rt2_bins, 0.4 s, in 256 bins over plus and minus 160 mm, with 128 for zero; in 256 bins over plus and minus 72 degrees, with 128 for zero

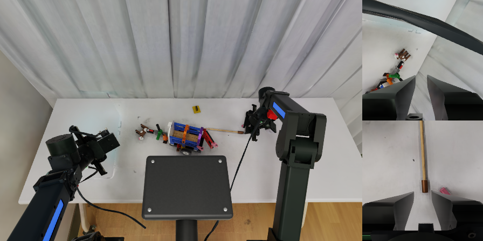R 473 -262 43, 4 24 -97, 98 -18 0, 30. L 325 290 212, 76 -8 -65, 61 44 66, 17. Camera 21 13 852, 52 1 -85, 2 -100 0

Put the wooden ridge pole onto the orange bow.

0 129 128 116 128 128 131 164 128 128 128 128 128 128 203
